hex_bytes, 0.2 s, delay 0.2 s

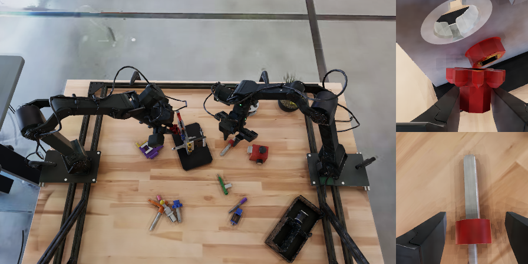R 125 998 407, -19 86 -48, -70 22 68, 41. L -101 947 434, 61 79 -4, -6 -1 -100, 20. Camera 1030, 0 91 41, 100 0 0

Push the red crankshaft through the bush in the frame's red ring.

7EA80277C7EB8307EE77E800800800800800800FFF
